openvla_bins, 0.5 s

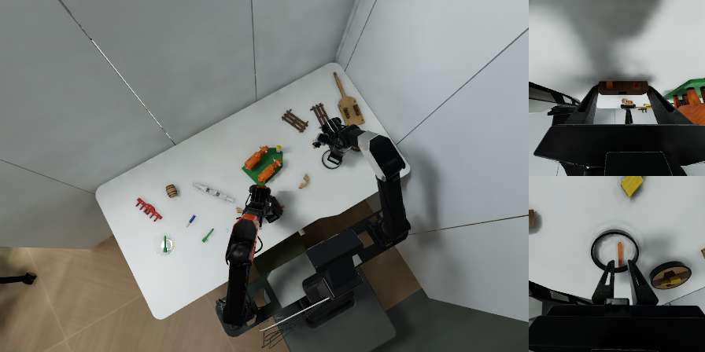R 289 -83 1481, 0 21 98, 47 -86 19, 20. L 45 119 1457, 44 -6 90, -50 -84 19, 75. Camera 1462, 0 -22 -98

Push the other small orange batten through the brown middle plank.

128 131 137 128 128 128 55 128 128 128 128 128 128 91
